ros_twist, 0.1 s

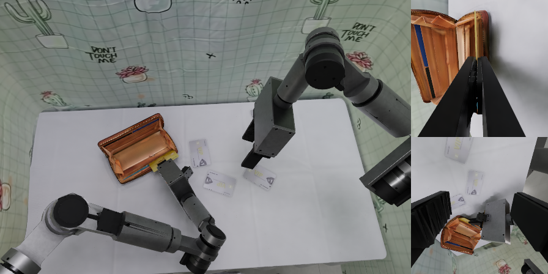R 419 -101 202, -24 29 -93, -94 16 29, 70. L 439 121 37, 70 43 -57, -48 -30 -82, 1. Camera 190 14 832, 39 -2 -92, -5 -100 0

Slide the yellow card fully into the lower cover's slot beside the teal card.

right_twist: {linear: {x: 0.000, y: 0.000, z: 0.000}, angular: {x: 0.00, y: 0.00, z: 0.00}}
right_gripper: {position: 0.070}
left_twist: {linear: {x: 0.003, y: 0.001, z: -0.003}, angular: {x: 0.00, y: 0.00, z: 0.00}}
left_gripper: {position: 0.022}
